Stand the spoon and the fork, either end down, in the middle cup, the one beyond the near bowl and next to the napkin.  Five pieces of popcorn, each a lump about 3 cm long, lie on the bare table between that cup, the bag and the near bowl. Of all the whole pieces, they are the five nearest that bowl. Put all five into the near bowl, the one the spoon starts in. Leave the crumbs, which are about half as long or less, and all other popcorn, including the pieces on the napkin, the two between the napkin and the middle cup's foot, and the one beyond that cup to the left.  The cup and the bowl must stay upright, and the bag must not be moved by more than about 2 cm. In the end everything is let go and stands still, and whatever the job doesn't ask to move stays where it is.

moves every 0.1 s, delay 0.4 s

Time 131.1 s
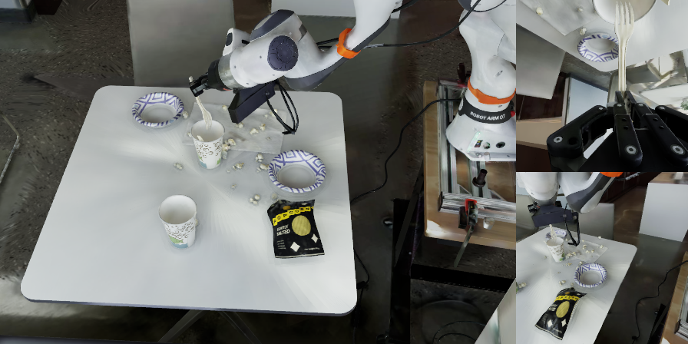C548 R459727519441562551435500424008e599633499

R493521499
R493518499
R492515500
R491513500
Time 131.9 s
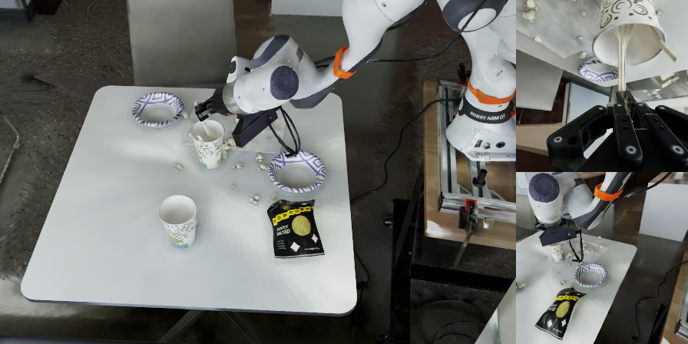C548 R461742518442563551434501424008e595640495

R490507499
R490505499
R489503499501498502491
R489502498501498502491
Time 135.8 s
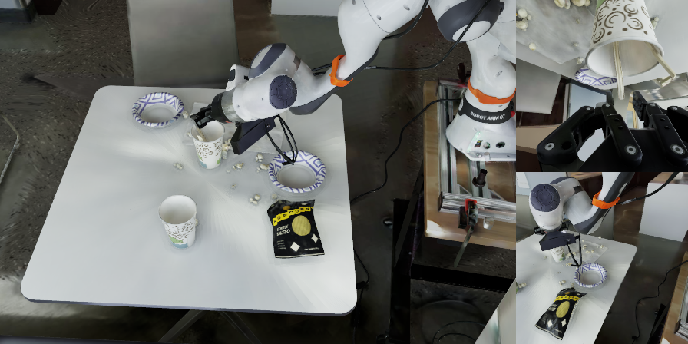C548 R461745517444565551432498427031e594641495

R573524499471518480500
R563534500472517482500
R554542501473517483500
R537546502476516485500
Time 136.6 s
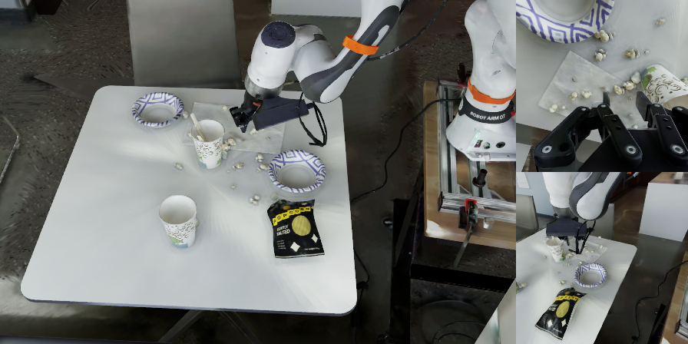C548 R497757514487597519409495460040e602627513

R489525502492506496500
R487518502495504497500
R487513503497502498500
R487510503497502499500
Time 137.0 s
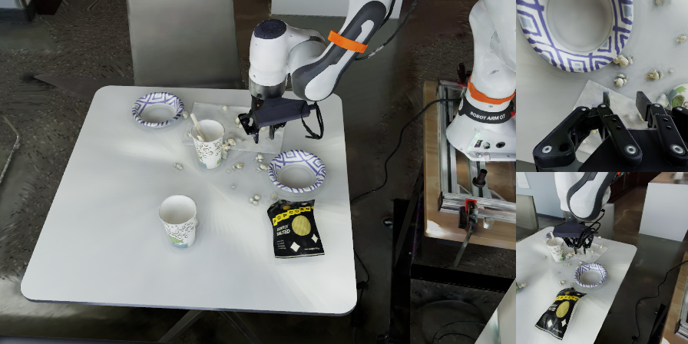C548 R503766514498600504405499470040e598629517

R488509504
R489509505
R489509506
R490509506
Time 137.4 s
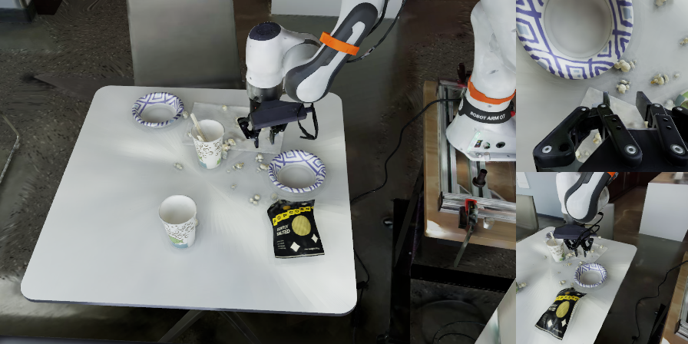C548 R503768513500600502404500472040e596631517

R492507504
R495505501
R498501499
R500499498
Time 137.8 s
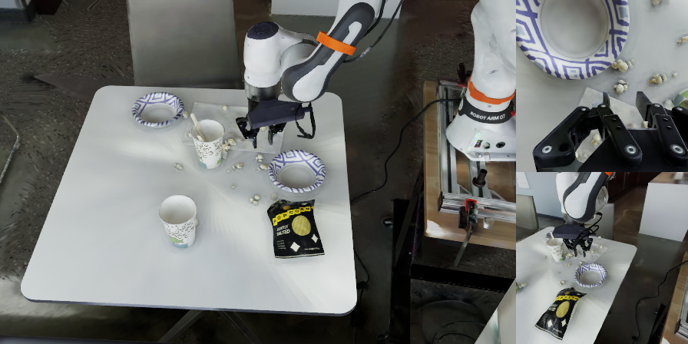C548 R501769514500600500404500473040e594632518

R502497498
R502497499
R503498500
R503498500
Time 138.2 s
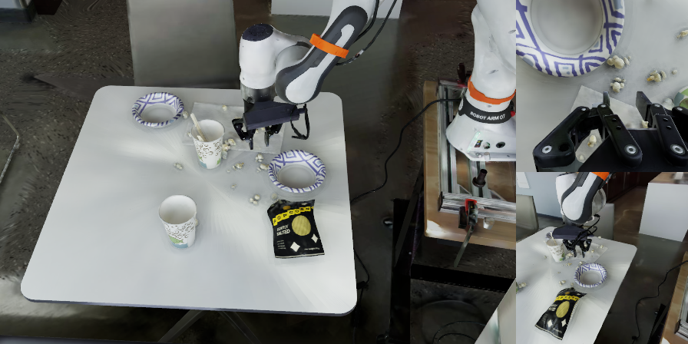C548 R499771514500600500403500474040e592634518

R503498500
R503498500
R503498500
R503498500
R503498500
R503498500
R503499500
R502499501
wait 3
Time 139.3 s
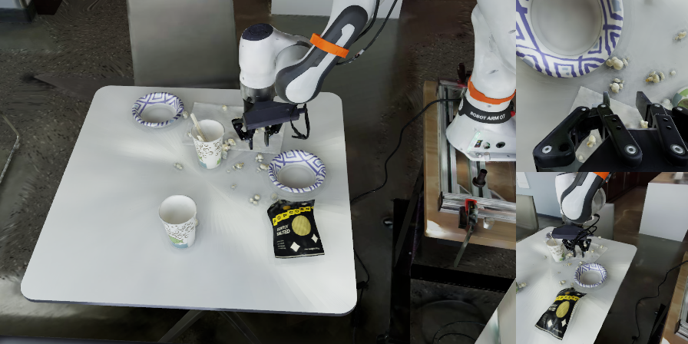C548 R499770514500600499404500474040e593633518

hold
hold
hold
hold
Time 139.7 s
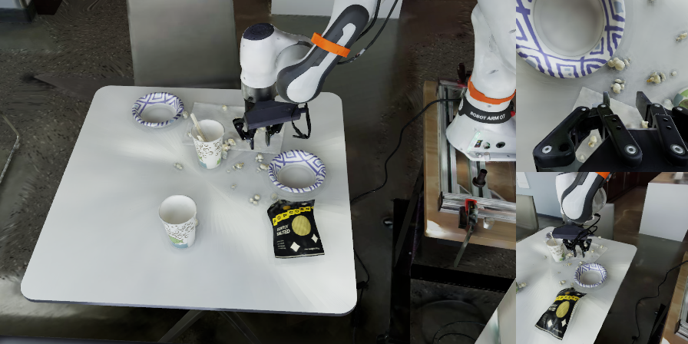C548 R500770514500600499404500474040e593633518

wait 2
R499510499
R499518500
R499518500
R497523500
R495524499
R494524499
R494523498
R493521497
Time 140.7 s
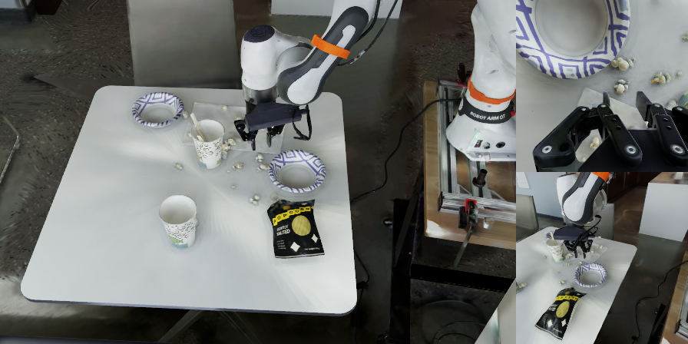C548 R501773514501600500404501474040e592634517

R492516497
R492515496
R492515496
R491514496
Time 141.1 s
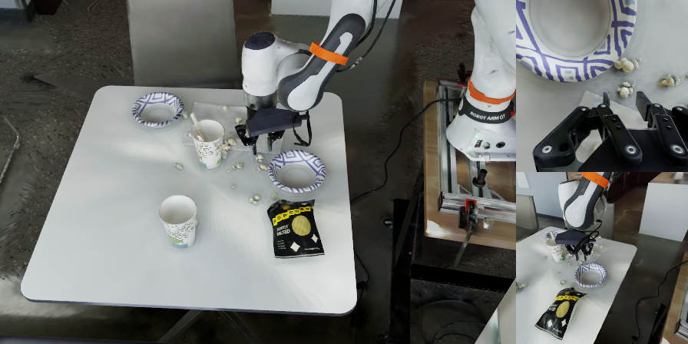C548 R502777515501600500403502474040e590636517

R491513496
R491512496
R491511496
R491510496
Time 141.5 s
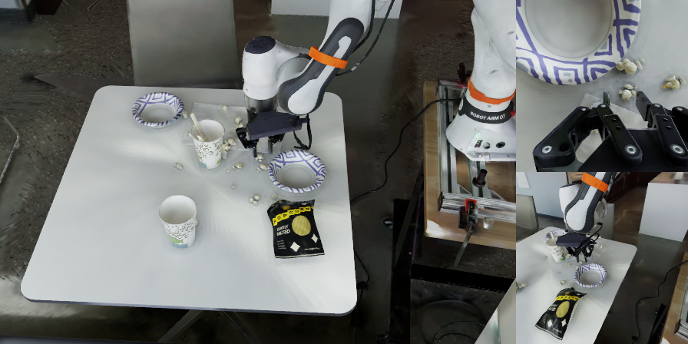C548 R502779515501600501403502474040e589637517

R490509496
R490509496
R490508496
R491508497
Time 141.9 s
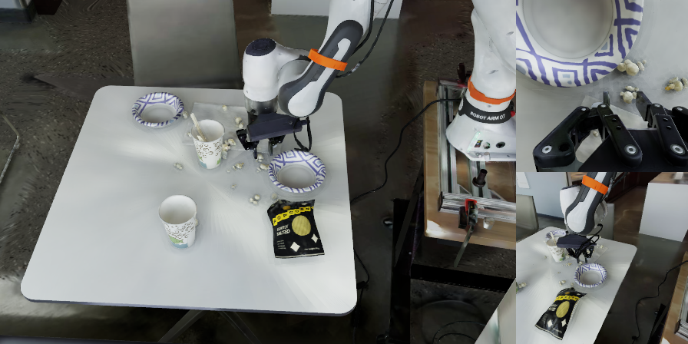C548 R502781515501600501403502474040e589638516

R493506499
R496504500
R498501501500499500460
R500499501500499500460
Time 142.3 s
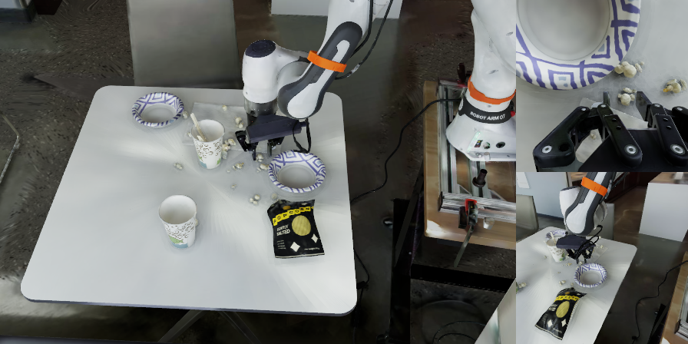C548 R501782514500600500403500474040e588639516

R501498501500500500464
R503499501500500500474
R503500500500500500482
R503500500500500500482
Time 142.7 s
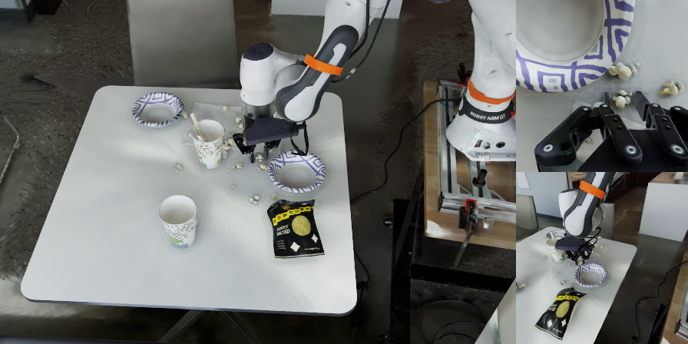C548 R499783514500600500404500474026e587640516

R503500500500500500482
R503500500
R503500500
R503500500
R503500500
R503500500
R503500500
R503500500
R503500500
R503500500
R503500500
R503500500
R503500500
R503492500
R503484500
R507464498500499500490
R511445496500498499490
R529437488501496499490
R546437481501494498490
R559458476502493498490
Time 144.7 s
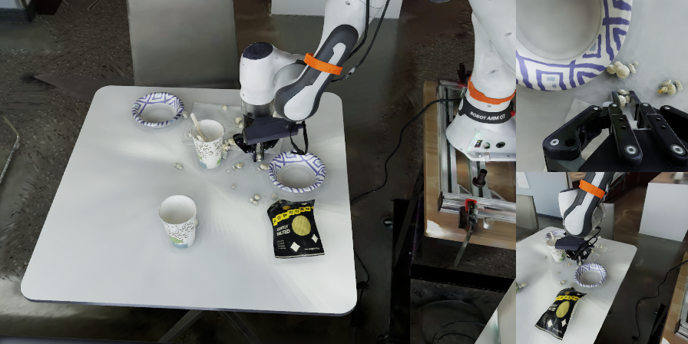C548 R498782514499600500404499474018e588638517

R566479475502494498490
R563494479502496498490
R552510486502497499490
R540517492
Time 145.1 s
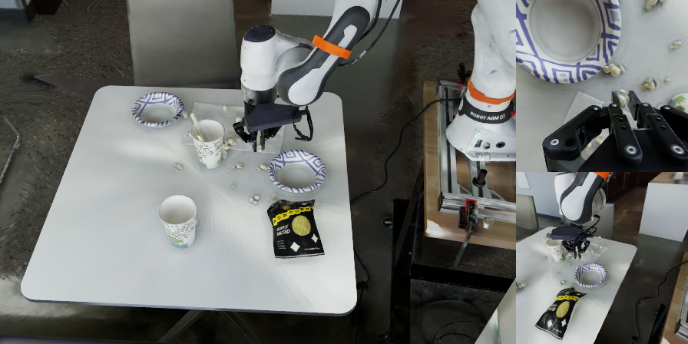C548 R502767509499600498405498469018e595631517

R530519496502499501490
R522514499
R515513500
R511512500
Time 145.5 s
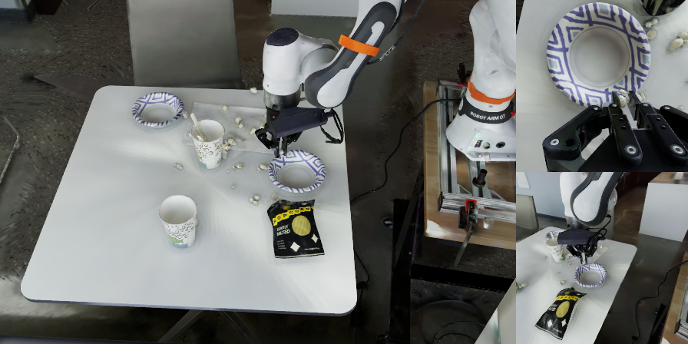C548 R515769502501600498407500463018e602626516

R508512500
R507512500
R507511500
R507510500
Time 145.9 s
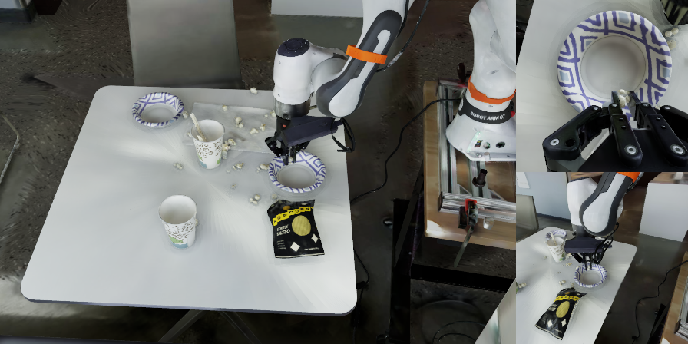C548 R519774501500600498407500462018e601627515

R506509500
R506506500
R505504500
R505502500
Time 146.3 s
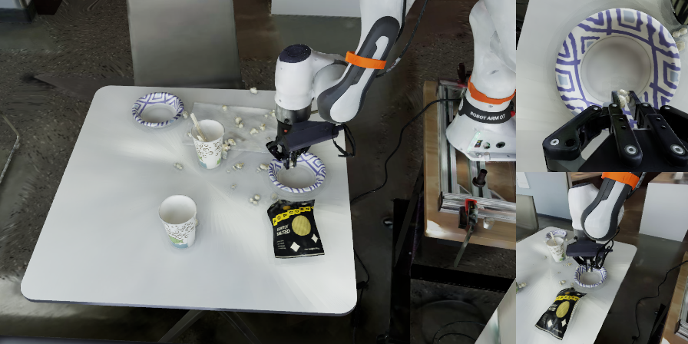C548 R520777501500600499407500462018e599628515

R505500500
R504500500
R504499500
R504499500
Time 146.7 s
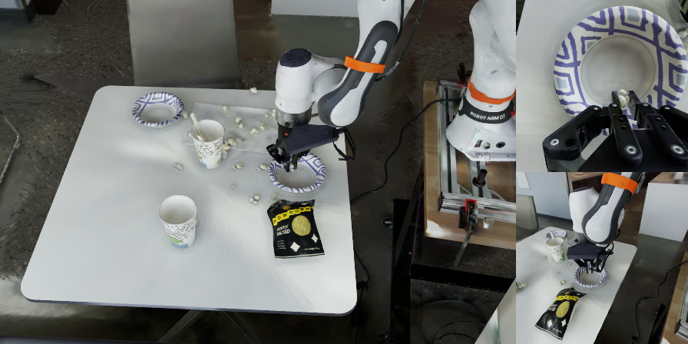C548 R520779501500600499408500462018e598629514

R505499500501501500519
R505499500501501500519
R504499500501500500519
R503498500501500500511
R501497501
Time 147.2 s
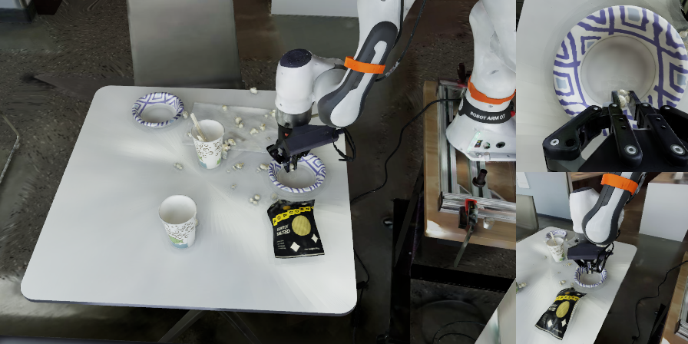C548 R520779501500600499407500462018e598630514

R500497502
R500497503
R500497503
R501498502
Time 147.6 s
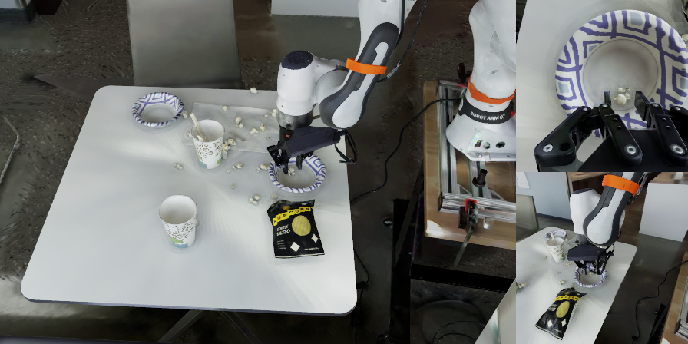C548 R521780501500600499407500463037e598629514

R501498500
hold
hold
hold
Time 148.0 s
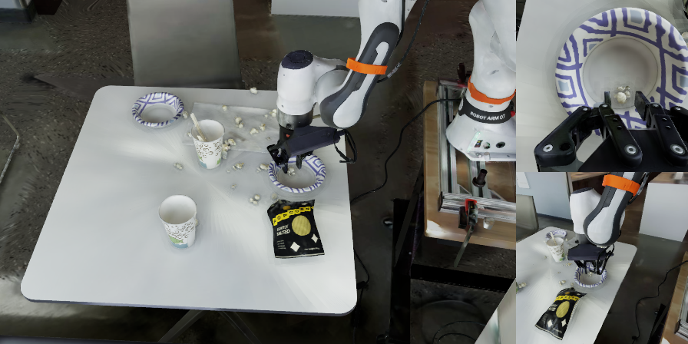C548 R521779501500600500407500463037e599629514

hold
hold
R500491500
R500482499500499500500
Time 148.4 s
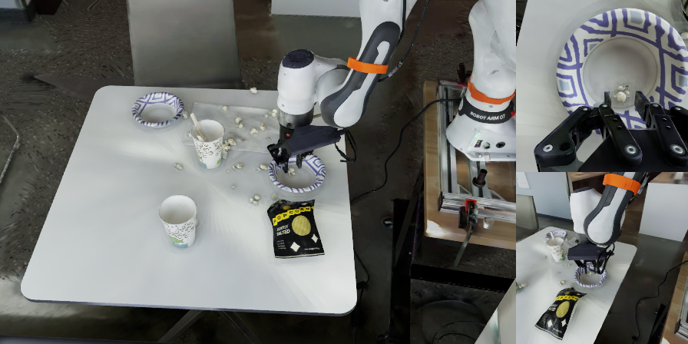C548 R521779501500600500407500462037e600628514

R487471486500497500507
R475462474500495500507
R461469460500494500509
R451481452500494499500
R450497452500495499500
R450510455500495499500
R456519462500496498500
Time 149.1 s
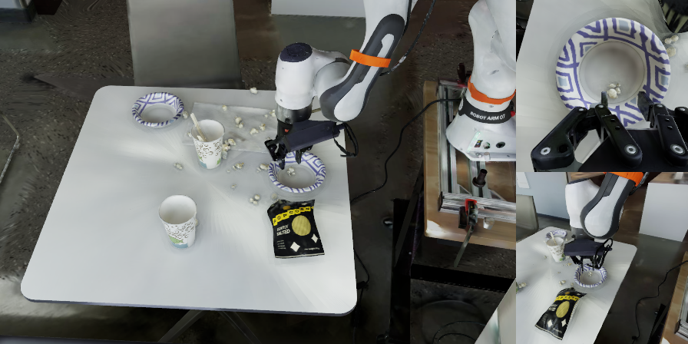C548 R517770496499600500409499459045e601627513

R461522468500497498500
R468520477
R474516482
R482513488
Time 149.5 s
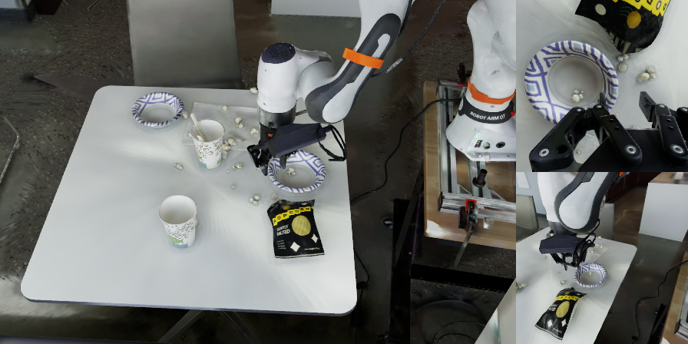C548 R506765484499600500411499454048e599630510

R487510491
R491509493
R493508494
R494508494
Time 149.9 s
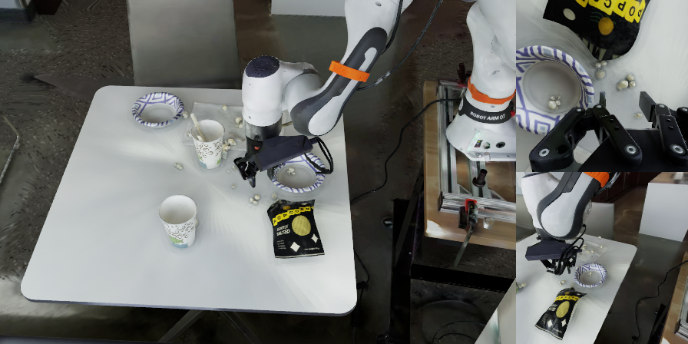C548 R500768479499600500412499453048e594635507

R494508494
R494508495
R495507496
R497504499
